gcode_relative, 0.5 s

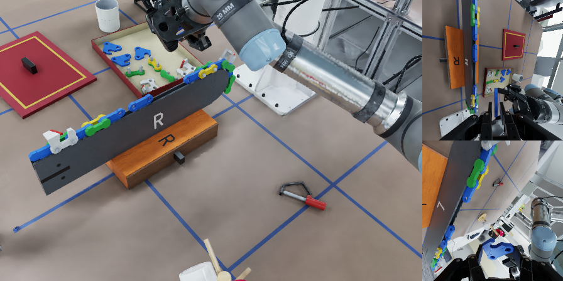R 418 -32 340, 33 88 -35, -53 48 70, 67. L 436 3 369, -23 -60 -77, 7 -80 60, 20. Camera 936 621 904, -47 -46 -75, -75 66 7

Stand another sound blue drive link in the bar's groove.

T1 G91 G1 X0.1 Y0.0 Z-0.3 A0.0 B0.0 C0.0 S27.1
T2 G91 G1 X-1.3 Y-3.7 Z-5.0 A-0.5 B0.0 C0.0 S20.1
